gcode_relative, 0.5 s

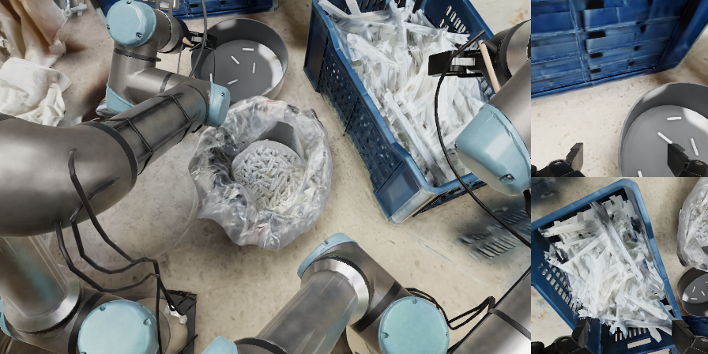R 372 -301 412, 46 1 -89, 1 100 2, 88. L 647 168 110, 49 -18 -85, -21 -97 8, 87. Camera 14 -4 978, 32 0 -95, -1 -100 -1

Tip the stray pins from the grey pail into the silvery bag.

T2 G91 G1 X0.1 Y0.0 Z-0.3 A-0.3 B0.1 C0.5 S87.2
